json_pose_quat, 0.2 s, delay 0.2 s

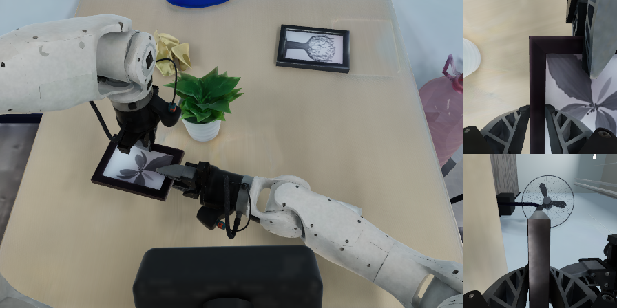R 381 139 156, 27 96 0, 0 0 100, 15. L 437 176 172, 0 0 -100, -97 26 0, 15. Camera -6 -6 847, 53 2 -85, 1 -100 -1
{"right": {"position": [0.381, 0.139, 0.156], "rotation": [0.096, 0.096, 0.699, 0.702], "gripper": 0.015}, "left": {"position": [0.437, 0.176, 0.172], "rotation": [0.000, 0.608, -0.794, 0.000], "gripper": 0.015}}

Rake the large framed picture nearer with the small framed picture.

{"right": {"position": [0.380, 0.139, 0.155], "gripper": 0.000}, "left": {"gripper": 0.066}}
